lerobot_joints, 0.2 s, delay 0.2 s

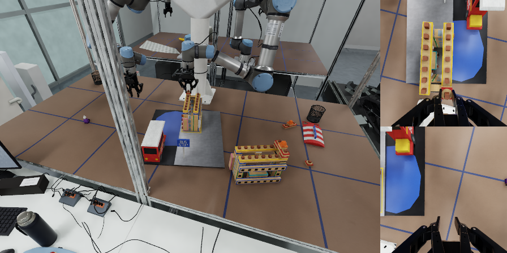R joints 43 -82 121 -92 117 45, 397 -354 154, 0 0 -100, 19 -98 0, 45. L joints -20 -140 -109 -65 -103 -90, 299 7 192, 0 0 -100, 20 -98 0, 30. Camera 1442 365 842, -75 -23 -62, -29 96 0
{"right_j1.pos": 42.5, "right_j2.pos": -82.3, "right_j3.pos": 120.7, "right_j4.pos": -92.1, "right_j5.pos": 117.3, "right_j6.pos": 44.7, "right_grip.pos": 51, "left_j1.pos": -19.8, "left_j2.pos": -139.8, "left_j3.pos": -109.4, "left_j4.pos": -65.1, "left_j5.pos": -103.4, "left_j6.pos": -90.0, "left_grip.pos": 35}

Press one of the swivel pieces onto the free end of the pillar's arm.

{"right_j1.pos": 42.5, "right_j2.pos": -82.3, "right_j3.pos": 120.7, "right_j4.pos": -92.1, "right_j5.pos": 117.3, "right_j6.pos": 44.7, "right_grip.pos": 51, "left_j1.pos": -19.7, "left_j2.pos": -139.4, "left_j3.pos": -109.1, "left_j4.pos": -65.6, "left_j5.pos": -103.3, "left_j6.pos": -90.1, "left_grip.pos": 0}
